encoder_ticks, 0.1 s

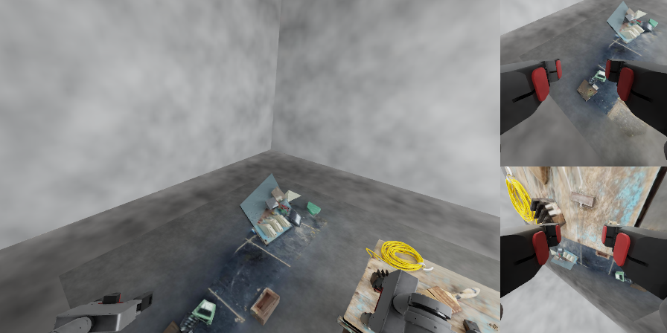R joints 130 -60 26 99 12 -87 6, 649 -477 55, 55 -24 -80, -61 54 -58, 106. L joints -82 -95 102 -102 20 50 -19, 702 437 -8, 74 4 -67, 2 -100 -3, 106. Torso joints 542. Base. Camera 121 1 824, 92 -2 -40, 0 -100 3
3528,1369,2342,3174,2181,1062,2114,106,1111,972,3214,888,2279,2613,1828,106,542,0,0,2048

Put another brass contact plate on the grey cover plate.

3524,1366,2341,3183,2177,1053,2119,106,1111,972,3214,888,2279,2613,1828,106,542,0,0,2048
